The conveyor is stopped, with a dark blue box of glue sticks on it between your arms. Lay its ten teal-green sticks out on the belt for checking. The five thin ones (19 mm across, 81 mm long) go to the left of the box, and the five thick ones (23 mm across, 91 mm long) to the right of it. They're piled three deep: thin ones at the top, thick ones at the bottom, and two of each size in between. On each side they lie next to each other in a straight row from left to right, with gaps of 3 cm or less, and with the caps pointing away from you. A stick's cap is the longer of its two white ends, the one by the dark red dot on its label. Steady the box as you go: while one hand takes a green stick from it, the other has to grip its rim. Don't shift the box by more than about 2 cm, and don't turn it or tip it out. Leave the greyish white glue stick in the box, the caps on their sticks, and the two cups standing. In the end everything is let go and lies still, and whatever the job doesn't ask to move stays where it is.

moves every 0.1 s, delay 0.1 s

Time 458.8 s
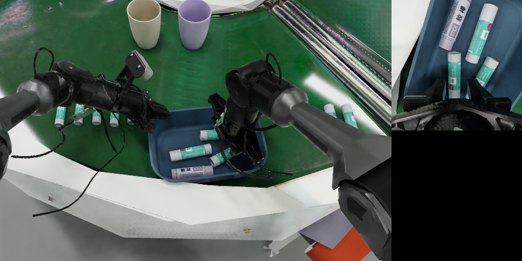C562 R521666331498600501449498586030 L488666349578561513460533586003

R502501496
R502501497
R503501497
R502500497
R502500497
R502500497
R502500497
R502500497
R502500498
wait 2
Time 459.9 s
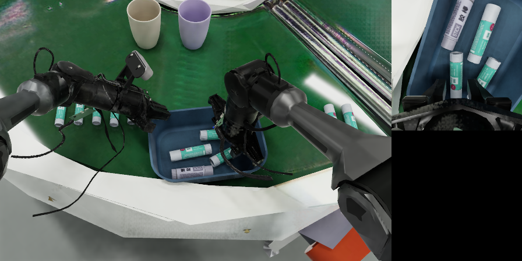C562 R522666330499600500448499586030 L488666349578561513460533586003

hold
R500510500500500500506
R500517500500500500506
R500518500
R500518501
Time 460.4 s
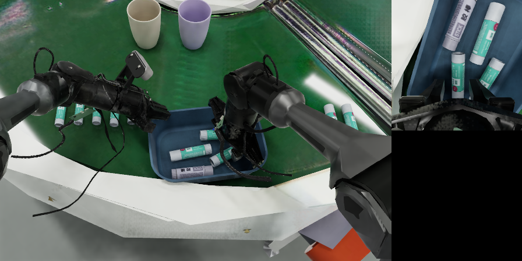C562 R522669330500600499448501586035 L488666349578561513460533586003

R500516501
R500515500
R500514500
R499510500
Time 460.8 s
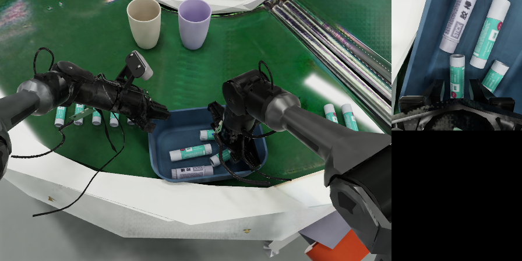C562 R522673330500600500449500586035 L488666349578561513460533586003

R499509500
R499510500
R499511500
R500510500
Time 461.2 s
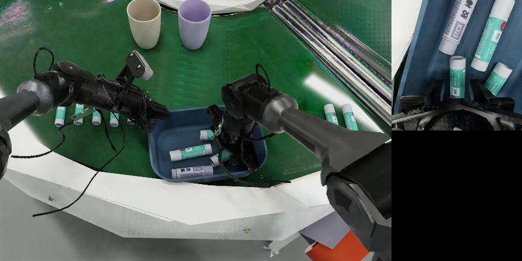C562 R522676330500600499449500586035 L488666349578561513460533586003

R500507499
R500504499
R500503499
R500502499
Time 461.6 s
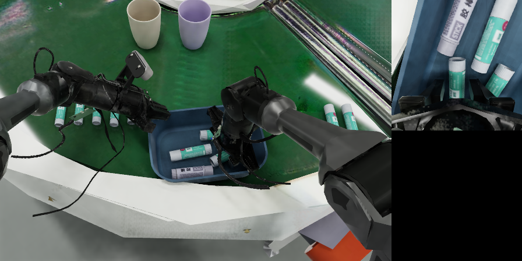C562 R522677330500600500449500586035 L488666349578561513460533586003

R499502499
R499502500
R500502500
R500502500
R500502500
R500502500
R500502500
R500502500
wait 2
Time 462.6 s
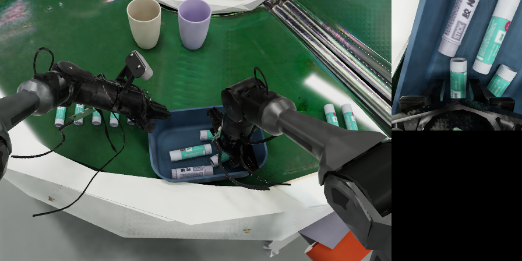C562 R522678330500600500449500586035 L488666349578561513460533586003

hold
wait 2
R500500499500501500495
R500500499500501500495
R500500500500500500492
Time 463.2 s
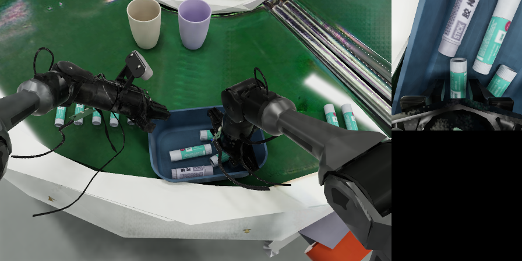C562 R522678330500600500449500586031 L488666349578561513460533586003

R499499500500500500492
R499499500500500500492
R499499500500500500492
R499499501500500500492
